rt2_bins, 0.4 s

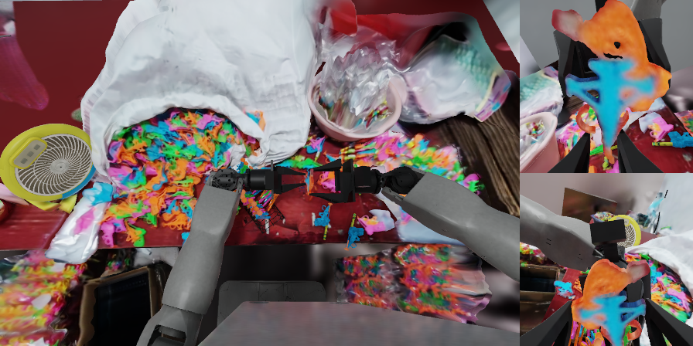R 398 -72 274, -1 100 0, 97 1 25, 57. L 423 -59 231, -1 -100 6, -92 -2 -39, 21. Base. Head 0 66. Camera 162 61 863, 40 0 -91, 0 -100 0

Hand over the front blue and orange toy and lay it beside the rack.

0 128 128 128 128 128 128 49 128 128 128 128 128 128 208 128 128 128 128 128
